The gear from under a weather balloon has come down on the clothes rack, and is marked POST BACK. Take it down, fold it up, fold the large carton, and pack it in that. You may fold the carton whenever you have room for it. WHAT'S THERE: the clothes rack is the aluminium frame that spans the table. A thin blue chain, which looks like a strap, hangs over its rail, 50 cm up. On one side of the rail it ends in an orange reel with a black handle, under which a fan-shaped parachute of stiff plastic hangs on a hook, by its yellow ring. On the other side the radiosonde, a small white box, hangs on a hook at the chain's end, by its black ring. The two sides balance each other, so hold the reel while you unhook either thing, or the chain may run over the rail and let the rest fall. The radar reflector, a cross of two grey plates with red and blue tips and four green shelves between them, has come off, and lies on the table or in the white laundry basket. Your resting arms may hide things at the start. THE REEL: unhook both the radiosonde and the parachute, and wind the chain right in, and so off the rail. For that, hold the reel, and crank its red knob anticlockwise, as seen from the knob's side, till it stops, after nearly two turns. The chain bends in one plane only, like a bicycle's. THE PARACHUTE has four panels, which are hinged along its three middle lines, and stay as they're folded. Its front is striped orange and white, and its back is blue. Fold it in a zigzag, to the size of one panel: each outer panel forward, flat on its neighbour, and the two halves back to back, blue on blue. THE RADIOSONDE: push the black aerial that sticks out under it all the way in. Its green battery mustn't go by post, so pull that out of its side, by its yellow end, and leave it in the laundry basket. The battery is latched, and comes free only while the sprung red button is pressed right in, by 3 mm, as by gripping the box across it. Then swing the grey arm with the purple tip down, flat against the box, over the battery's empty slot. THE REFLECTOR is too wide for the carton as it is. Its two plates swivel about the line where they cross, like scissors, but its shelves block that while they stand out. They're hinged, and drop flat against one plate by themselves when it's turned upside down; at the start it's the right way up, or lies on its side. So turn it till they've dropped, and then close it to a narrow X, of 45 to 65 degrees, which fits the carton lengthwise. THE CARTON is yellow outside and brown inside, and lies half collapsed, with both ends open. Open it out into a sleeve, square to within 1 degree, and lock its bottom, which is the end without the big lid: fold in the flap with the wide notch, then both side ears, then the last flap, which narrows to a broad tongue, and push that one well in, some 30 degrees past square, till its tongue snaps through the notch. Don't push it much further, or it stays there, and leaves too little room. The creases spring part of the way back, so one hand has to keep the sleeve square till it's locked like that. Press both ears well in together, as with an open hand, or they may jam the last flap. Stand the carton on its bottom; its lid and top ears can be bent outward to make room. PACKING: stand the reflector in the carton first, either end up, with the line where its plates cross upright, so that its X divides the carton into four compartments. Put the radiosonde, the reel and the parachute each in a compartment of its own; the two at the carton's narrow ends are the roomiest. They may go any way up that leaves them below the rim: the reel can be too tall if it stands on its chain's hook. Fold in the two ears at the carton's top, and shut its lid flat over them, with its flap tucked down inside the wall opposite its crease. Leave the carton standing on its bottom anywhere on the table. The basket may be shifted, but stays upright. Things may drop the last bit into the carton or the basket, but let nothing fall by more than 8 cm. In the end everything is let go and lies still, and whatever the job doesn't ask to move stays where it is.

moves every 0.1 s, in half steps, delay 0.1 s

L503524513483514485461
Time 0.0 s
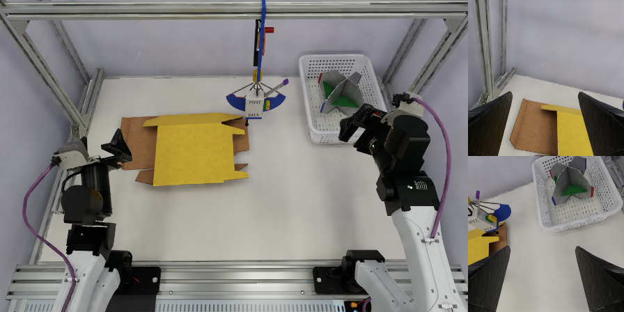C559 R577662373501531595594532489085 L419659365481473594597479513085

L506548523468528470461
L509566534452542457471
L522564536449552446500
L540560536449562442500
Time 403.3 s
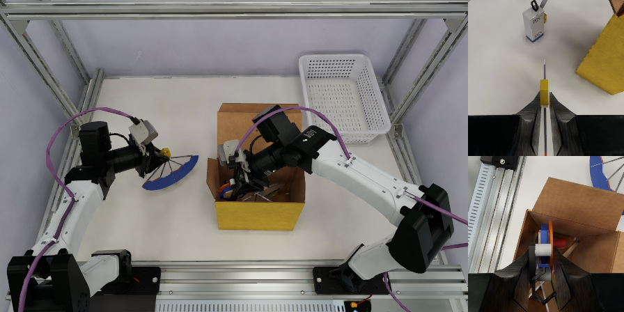C559 R499685338422559481477501597024 L456690368576537553557499418008

R494550511506504489490
R494546511505504491490
R493548510503504490490
R494540508503502490490
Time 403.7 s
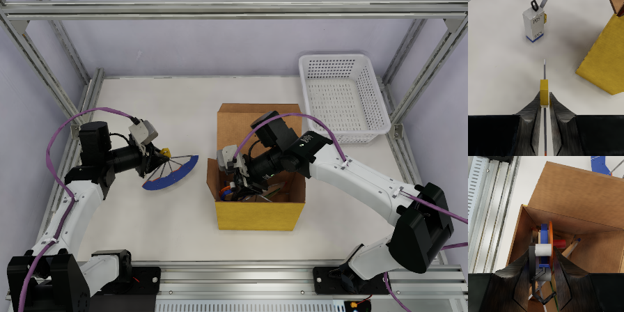C559 R499689338422561482478500598024 L456690368576537553557499418008

R494542508503504490490
R497546510501504489490
R497552510502504488490
R502556510500504487490
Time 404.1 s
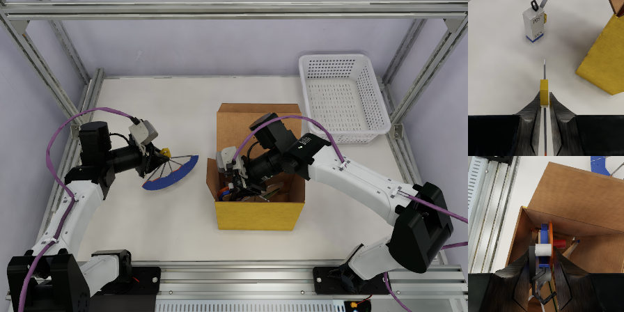C559 R498690338422560482477499597024 L456690368576537553557499418008

R502560510501504485490
R504560509499506484490
R507560508500506482490
R506554505498506483490
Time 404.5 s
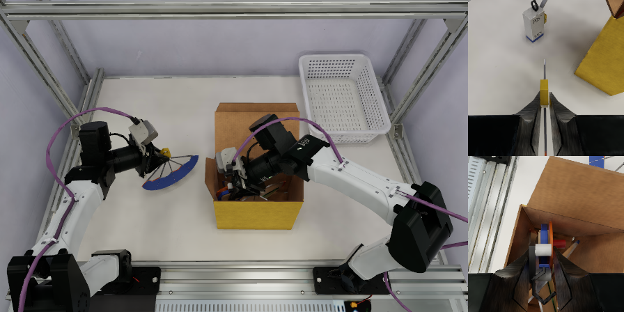C559 R497692339422560483477498597024 L456690368576537553557499418008

R503536506500504487490
R500528504501504489490
R500526504501504489490
R500526504501504489490
R501526503501504489490
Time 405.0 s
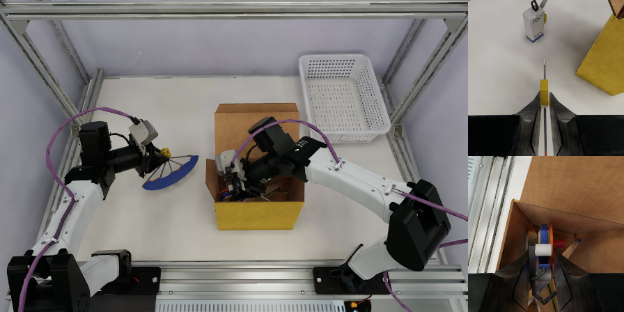C559 R498694339423561483478499597024 L456690368576537553557499418008

R501526503498504490490
R501526503498502490490
R501526503498502490490
R501526503500502491490
R501524503500502491490
R501524503500502491490
R501524503500502491490
R501524503500502491490
R501524503500502491490
R501522503500502491490
R501518503499502493490
R502510501
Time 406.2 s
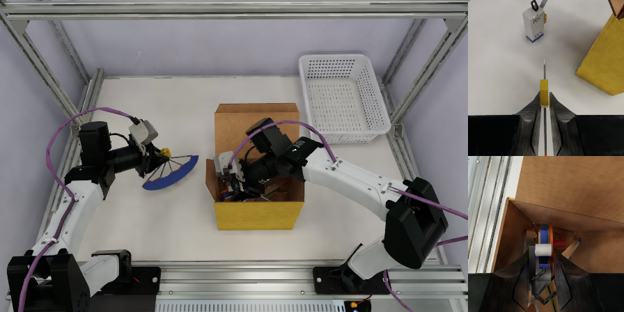C559 R498696340425564484478499598024 L456690368576537553557499418008

R502506501
R502506501
R502506501
R502506501
R502506501
R502506501499502497514
R502506501499502497510
R504504500499502497509
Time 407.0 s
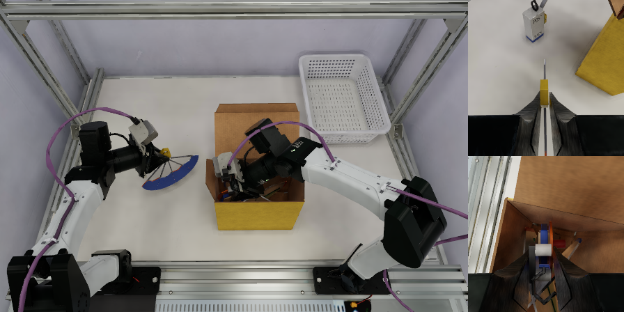C559 R498697340425564484478499598029 L456690368576537553557499418008

R503504499
R503502499
R503502499
R503502499
